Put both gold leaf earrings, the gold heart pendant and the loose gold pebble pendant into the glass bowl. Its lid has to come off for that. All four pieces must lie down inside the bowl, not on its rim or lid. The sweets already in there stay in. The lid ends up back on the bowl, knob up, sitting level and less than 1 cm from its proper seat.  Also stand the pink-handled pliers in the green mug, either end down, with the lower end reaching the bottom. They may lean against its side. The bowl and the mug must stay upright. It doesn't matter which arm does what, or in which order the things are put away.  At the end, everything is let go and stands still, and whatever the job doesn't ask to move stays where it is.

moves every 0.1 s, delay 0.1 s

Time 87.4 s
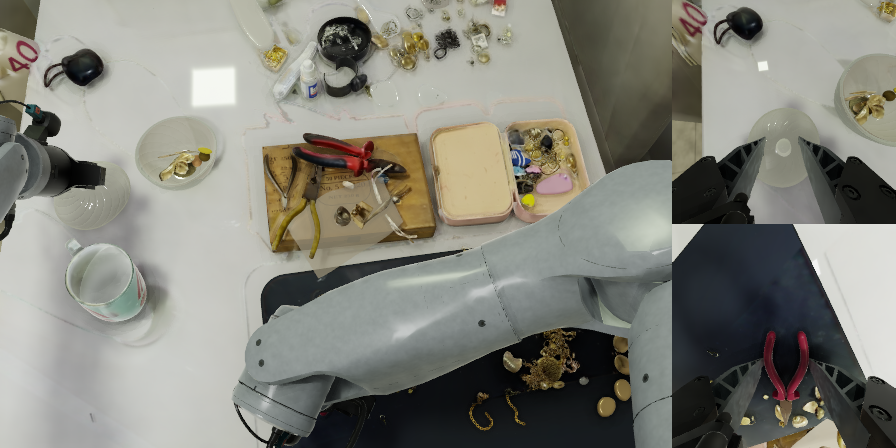C564 R496708299507598516410500543049e560612303 L408707372505591542599500489038e404617274

R500501499500500500460
R500501499500500500460
R500494499
R500488499
R500485501
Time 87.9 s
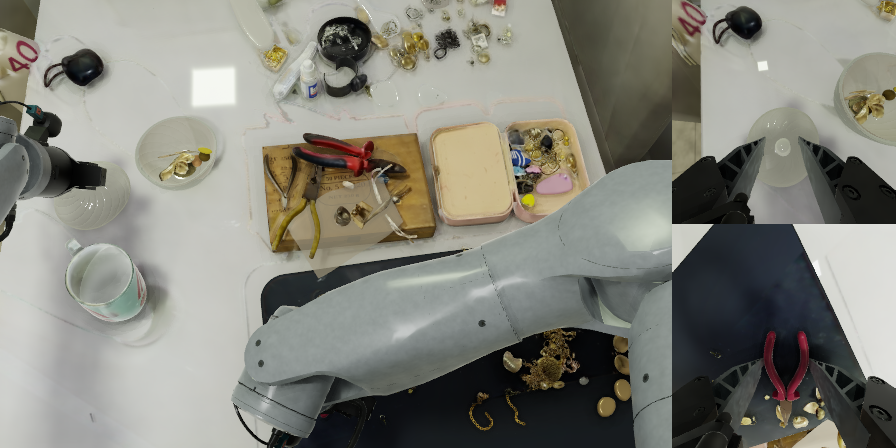C564 R496707298508599515410500543049e560611304 L408707372505591542599500489038e403617274

R500487503
R500490503
R500491502 Le500495503
R500492502 Le500494503
R500492502 L498498501
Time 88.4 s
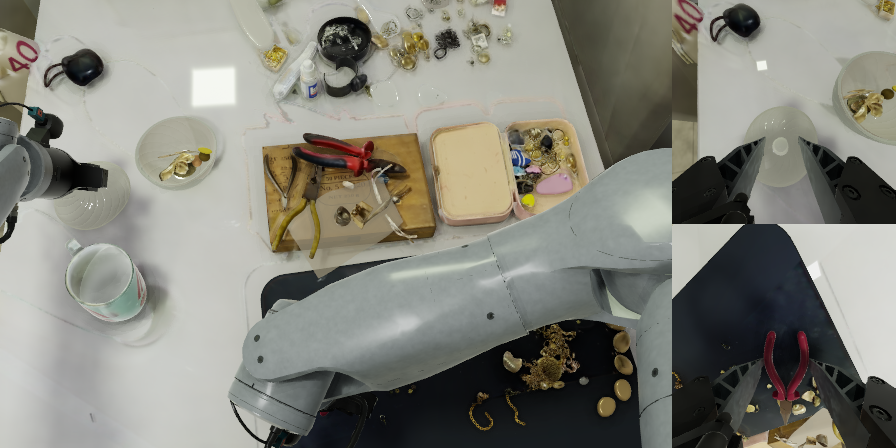C564 R496702298508599515410500543049e560608304 L408707372505591542599500489038e403616274

R500492502
R500492502
R500494503e498491503
R500497503e498492502
R500498503
